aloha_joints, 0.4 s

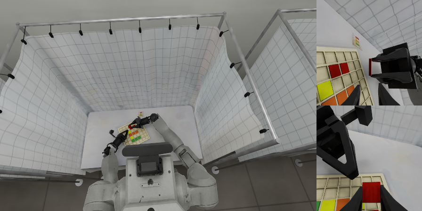R joints -18 -10 37 73 -4 11 68, 487 169 94, -20 96 -21, 96 23 14, 22. L joints -25 5 10 -108 53 40 24, 445 204 91, 79 -58 -21, -14 -50 85, 23. Camera 37 -30 1355, 44 -3 -90, -7 -100 0
[-0.443, 0.089, 0.179, -1.887, 0.927, 0.690, 0.414, 0.25, -0.315, -0.167, 0.645, 1.275, -0.063, 0.188, 1.195, 0.25]

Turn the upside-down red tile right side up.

[-0.432, 0.090, 0.182, -1.880, 0.956, 0.681, 0.407, 0.27, -0.315, -0.167, 0.645, 1.275, -0.063, 0.188, 1.195, 0.23]
